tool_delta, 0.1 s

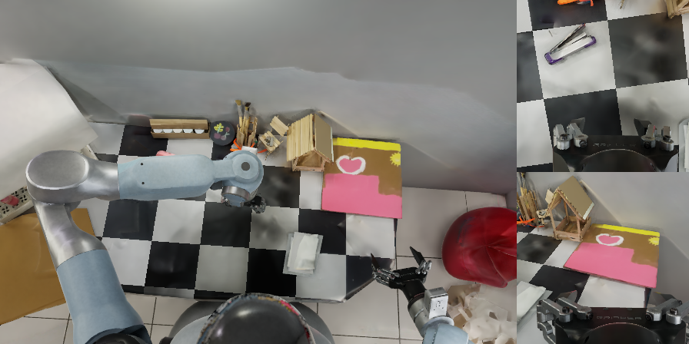R 362 1108 185, -14 61 78, 98 0 17, 104. L -21 1149 305, 1 100 0, 97 -1 -23, 72. Camera 1233, 2 94 34, 100 -2 0

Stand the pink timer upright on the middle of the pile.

L512465496500500500507
